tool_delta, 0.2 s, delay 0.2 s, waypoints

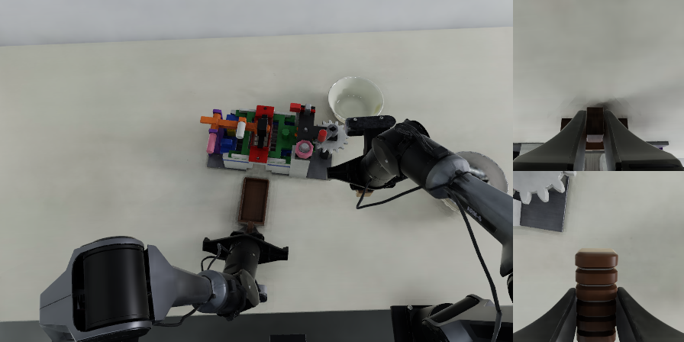R 192 712 287, 1 99 17, 100 -1 3, 28. L -34 813 209, 7 76 64, -99 -1 12, 12. Camera 830, -2 92 40, 100 2 0

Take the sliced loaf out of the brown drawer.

R634538518503504486495 L499500500501500500488
